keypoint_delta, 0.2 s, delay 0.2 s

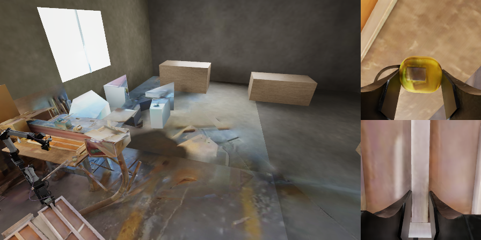R -1198 1536 1037, 51 78 -35, -57 0 -82, 24. L -1723 1467 1822, 53 83 20, 35 1 -94, 58. Camera 1556, 0 50 87, 100 0 0

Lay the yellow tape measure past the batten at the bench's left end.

R486498481491502494511502519 L454494524495499535500500490
